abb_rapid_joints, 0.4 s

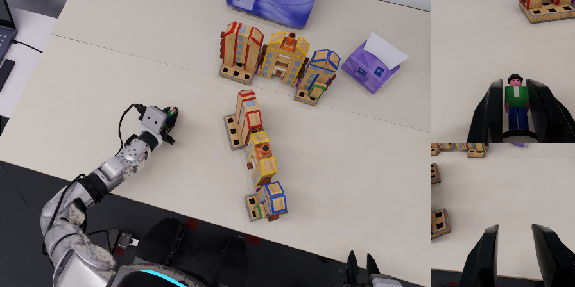R joints 27 -44 -49 -31 47 45 36, 236 -302 143, 87 24 -43, 25 -97 -2, 30. L joints -19 50 -33 9 -55 2 14, 387 225 42, 93 -7 -35, -9 -100 -4, 20. Camera 137 -22 857, 26 12 -96, 43 -90 0
T_ROB_R: MoveAbsJ [27.3,-44.1,-48.7,-30.7,47.3,45.1,36.0], vmax, fine, tool0;
T_ROB_R: g_MoveTo 30.1;
T_ROB_L: MoveAbsJ [-19.5,50.3,-32.5,8.7,-54.9,2.5,13.5], vmax, fine, tool0;
T_ROB_L: g_MoveTo 20.3;

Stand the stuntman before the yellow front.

T_ROB_R: g_MoveTo 31.1;
T_ROB_L: MoveAbsJ [-11.3,59.7,-32.5,1.9,-54.6,-3.4,-3.9], vmax, fine, tool0;
T_ROB_L: g_MoveTo 0.0;
